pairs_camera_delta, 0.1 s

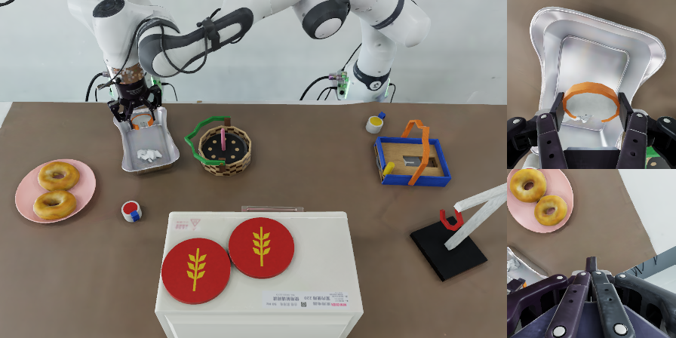R -599 -243 855, -3 59 80, -88 -40 26, 0. L -311 -133 1098, -2 60 80, 85 -42 33, 61. Camera 887, 3 -59 -80

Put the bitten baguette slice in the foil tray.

R: position x=+0 y=+0 z=+0 | L: position x=-2 y=+25 z=+32 rotation rx=-0.1 ry=-0.3 rz=+0.2 grip=-41
